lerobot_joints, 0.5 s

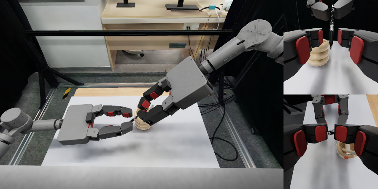R joints 3 65 3 -75 127 66 -42, 446 10 189, -12 70 -71, 99 0 -16, 2. L joints -90 -69 103 -94 -110 71 89, 448 55 136, 9 -100 0, -100 -9 -1, 54. Torso joints 355. Base. Camera 136 1 671, 65 0 -76, 1 -100 0
{"right_j1.pos": 2.7, "right_j2.pos": 65.4, "right_j3.pos": 3.3, "right_j4.pos": -75.5, "right_j5.pos": 127.0, "right_j6.pos": 66.2, "right_j7.pos": -42.1, "right_grip.pos": 2, "left_j1.pos": -89.6, "left_j2.pos": -69.4, "left_j3.pos": 103.0, "left_j4.pos": -94.3, "left_j5.pos": -110.3, "left_j6.pos": 70.9, "left_j7.pos": 88.8, "left_grip.pos": 51, "t1.pos": 355.1, "forward.pos": 0.0, "left.pos": 0.0, "turn_left.pos": 0.0}

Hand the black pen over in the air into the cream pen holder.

{"right_j1.pos": 8.8, "right_j2.pos": 71.7, "right_j3.pos": 2.6, "right_j4.pos": -67.4, "right_j5.pos": 126.1, "right_j6.pos": 72.9, "right_j7.pos": -38.1, "right_grip.pos": 0, "left_j1.pos": -89.2, "left_j2.pos": -65.7, "left_j3.pos": 98.4, "left_j4.pos": -91.8, "left_j5.pos": -114.6, "left_j6.pos": 76.2, "left_j7.pos": 90.6, "left_grip.pos": 100, "t1.pos": 355.1, "forward.pos": 0.0, "left.pos": 0.0, "turn_left.pos": -0.1}
